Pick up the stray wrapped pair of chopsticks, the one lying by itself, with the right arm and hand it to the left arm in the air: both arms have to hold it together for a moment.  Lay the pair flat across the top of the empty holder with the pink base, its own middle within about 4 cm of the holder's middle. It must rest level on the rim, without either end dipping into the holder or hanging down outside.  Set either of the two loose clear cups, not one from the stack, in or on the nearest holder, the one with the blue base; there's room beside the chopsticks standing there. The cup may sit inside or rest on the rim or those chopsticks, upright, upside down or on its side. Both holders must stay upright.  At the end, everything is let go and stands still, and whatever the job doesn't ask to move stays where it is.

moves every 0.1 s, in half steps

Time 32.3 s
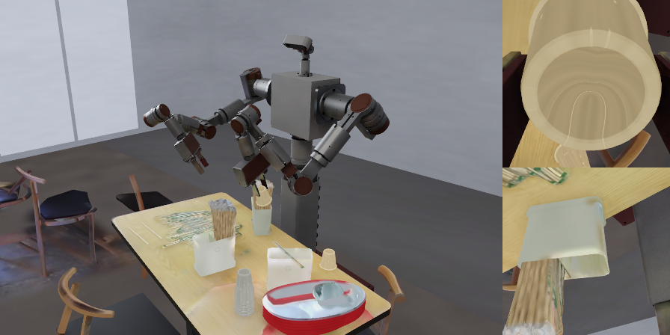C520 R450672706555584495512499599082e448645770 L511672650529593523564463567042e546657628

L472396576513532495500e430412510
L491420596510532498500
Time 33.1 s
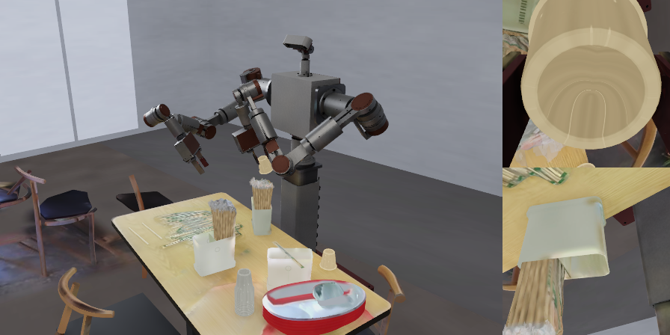C520 R450672706555584495512499599082e448645770 L515660696534593513589464527042e531647648

L516600573498532514500e514526497
L511612535495528514500
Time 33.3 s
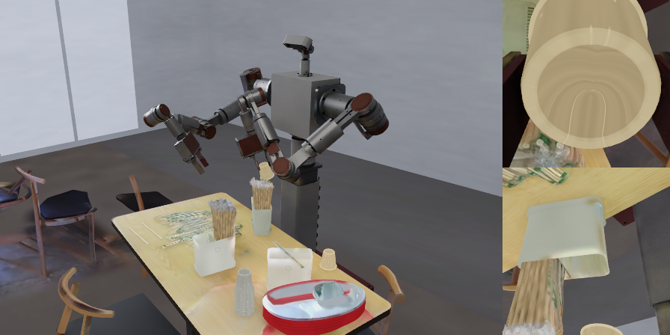C520 R450672706555584495512499599082e448645770 L516671703530595508594469517042e533650648

L505610513493526516500
L501578501495518511500e524532487
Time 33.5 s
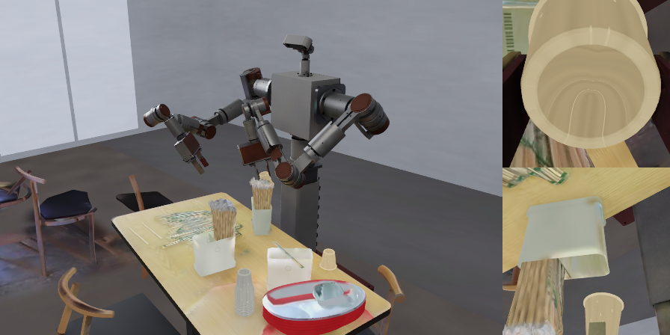C520 R450672706555584495512499599082e448645770 L517682704526597504596474509042e535654647

L501548499497510509500
L500522497499504504500
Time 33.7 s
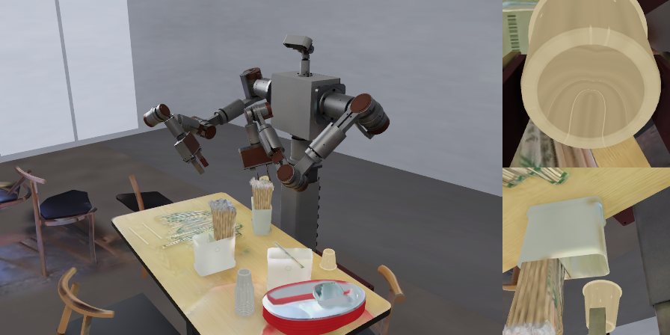C520 R450672706555584495512499599082e448645770 L516686703523597502597477506042e537656646

L501506499
hold
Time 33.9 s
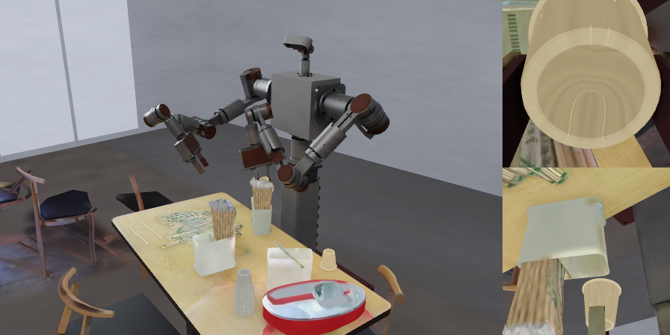C520 R450672706555584495512499599082e448645770 L516686703523597502597477506042e537656646

hold
L493504493500500503500
L487506488500500506500
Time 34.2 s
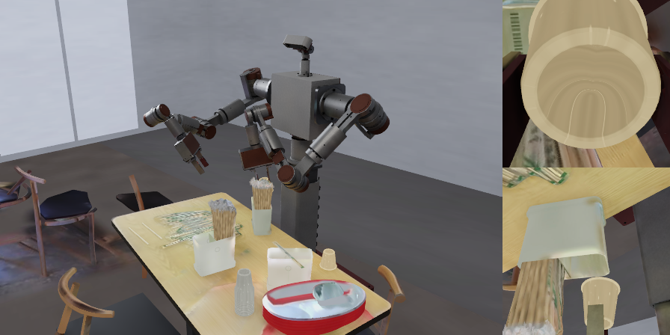C520 R450672706555584495512499599082e448645770 L516687702522598502597478506042e537656645

L478510482497500509500
L473514477497500511500e513516498
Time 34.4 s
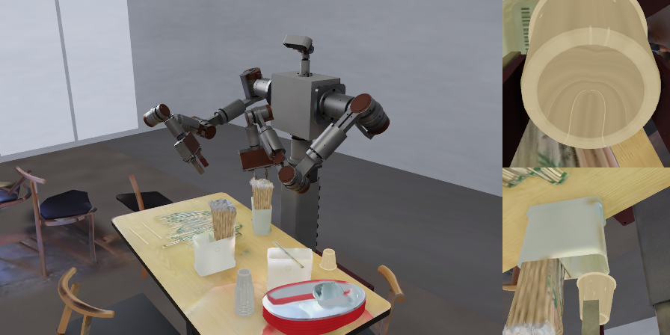C520 R450672706555584495512499599082e448645770 L513688701518598501598482506042e538657644

L480518481499500510500e517526505
L488520489499498507500
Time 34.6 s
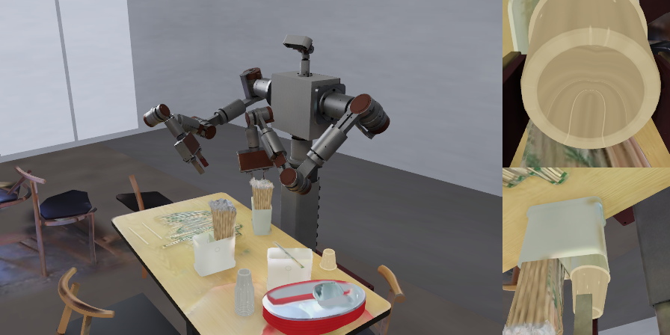C520 R450672706555584495512499599082e448645770 L511690699514599501599486506042e540659644

L496524493
L501526496
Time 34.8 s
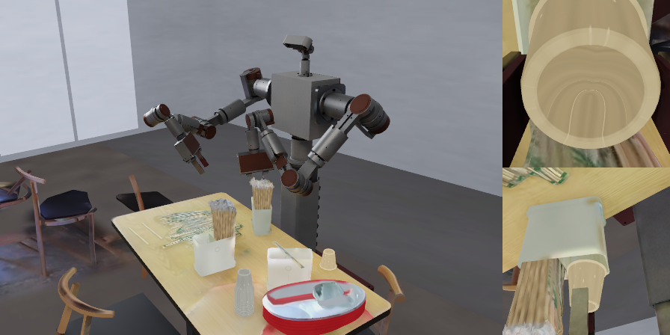C520 R450672706555584495512499599082e448645770 L511692698513599500599487507042e541660643

L504534498499500504500e527540515
L503542500499500507500e539556529
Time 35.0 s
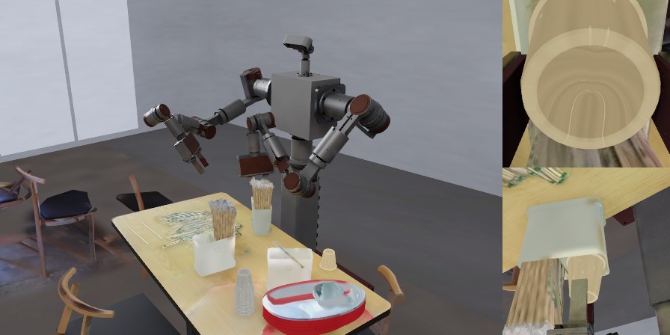C520 R450672706555584495512499599082e448645770 L510696698511599500599489507042e544664645

L506550500499500507500
L506554500499500510500
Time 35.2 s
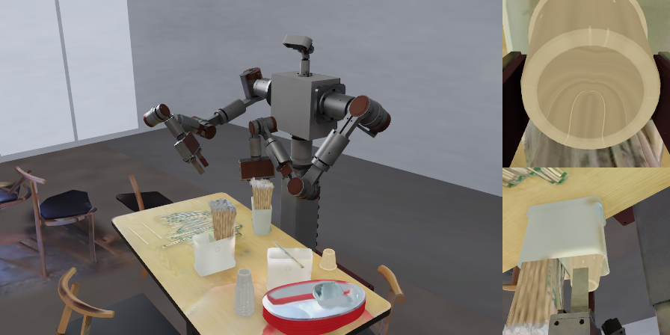C520 R450672706555584495512499599082e448645770 L510701698507600500600493507042e549671648

L507554501499500510500e558564541
L507552504499498507500
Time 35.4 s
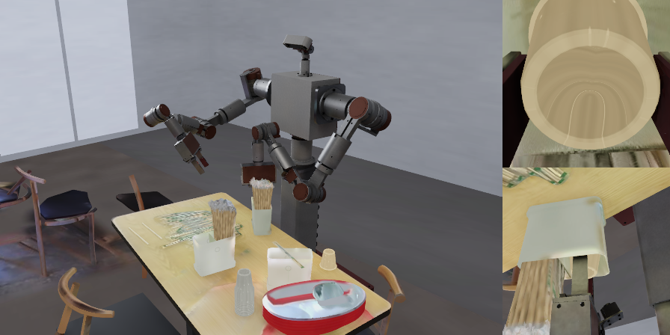C520 R450672706555584495512499599082e448645770 L511707698504600499600496507042e555677651

L506548503499498507500
L504546501499500507500
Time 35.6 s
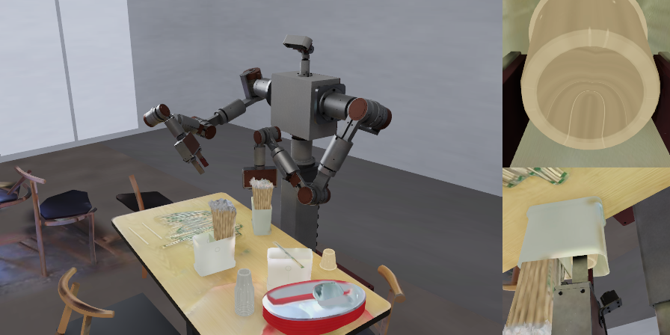C520 R450672706555584495512499599082e448645770 L511711698501600498600499507042e559681654

L506536503500500506500
L504526501499500504500e536528526
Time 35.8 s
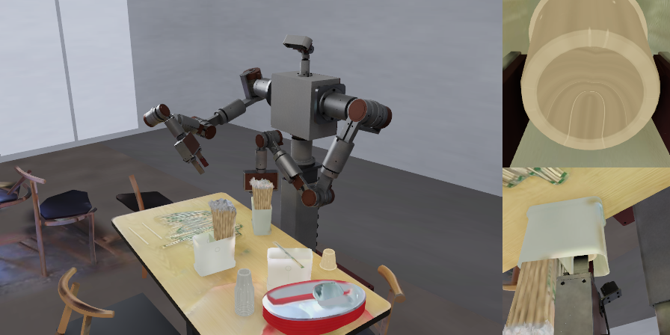C520 R450672706555584495512499599082e448645770 L512715698499600498600501507042e564685657

L503514500e520516519
L503504503
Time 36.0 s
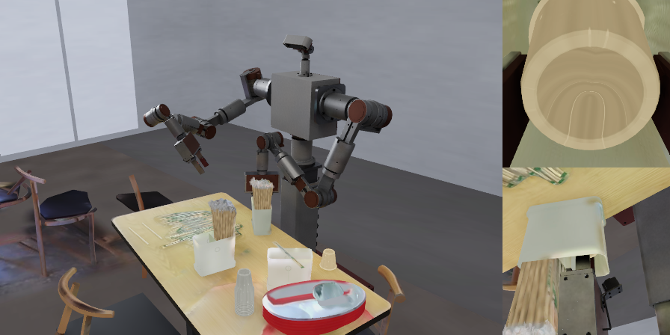C520 R450672706555584495512499599082e448645770 L513716698499600498600501506042e566686658

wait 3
L500504500
L499504499
L500504500
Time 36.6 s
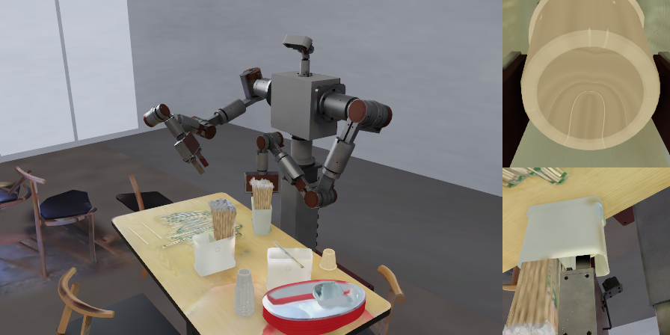C520 R450672706555584495512499599082e448645770 L513717699499600498600501506042e566686659

L500504500e516512526
L500506500e519514532
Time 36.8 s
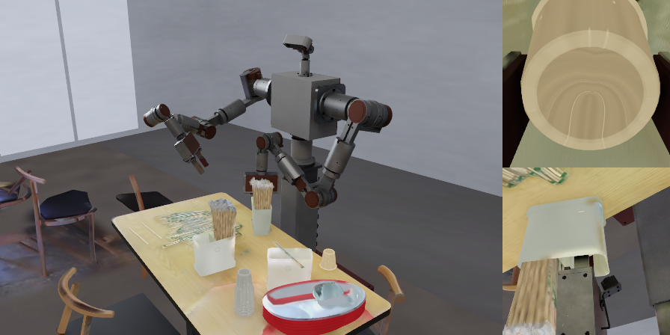C520 R450672706555584495512499599082e448645770 L512717698498600498600502506042e567687661

L503506503
hold
